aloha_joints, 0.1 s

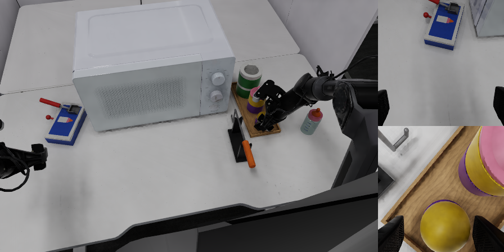R joints -12 107 -58 34 32 -77, 384 -317 40, 31 24 -92, 62 -78 0, 65. L joints 20 59 -39 -26 40 41, 269 349 220, 66 -4 -75, -6 -100 0, 99. Camera -142 37 796, 58 -12 -80, -19 -98 0
[0.351, 1.026, -0.683, -0.451, 0.701, 0.713, 1.00, -0.215, 1.875, -1.020, 0.590, 0.563, -1.351, 0.65]

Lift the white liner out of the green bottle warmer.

[0.351, 1.026, -0.683, -0.451, 0.701, 0.713, 1.00, -0.215, 1.875, -1.020, 0.590, 0.563, -1.348, 0.65]
